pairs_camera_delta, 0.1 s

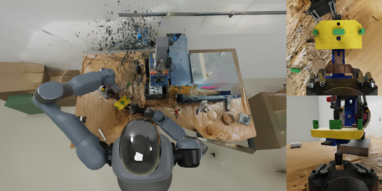R -157 80 1311, -92 -28 29, 36 -87 33, 19. L -220 -5 1255, -2 36 93, -72 64 -26, 63. Camera 1283, -1 -36 -93

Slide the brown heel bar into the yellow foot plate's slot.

R: position x=+2 y=+0 z=-1 rotation rx=+0.4 ry=+0.4 rz=-0.6 grip=-16 | L: position x=+0 y=+0 z=+0 rotation rx=+0.0 ry=+0.1 rz=+0.0 grip=-16
